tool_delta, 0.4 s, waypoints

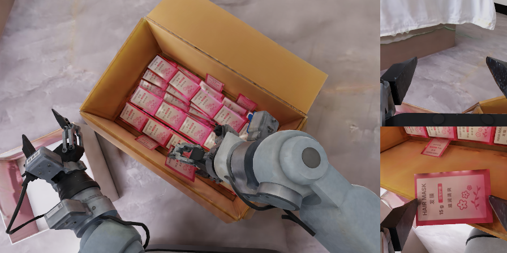R -68 643 -23, -59 80 -4, 72 51 -48, 81. L -351 542 60, -63 25 73, 76 -1 65, 78. Camera 871, -8 99 10, 100 8 0

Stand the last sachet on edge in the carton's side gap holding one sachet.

R509516553499500500497 L500500500500500500501
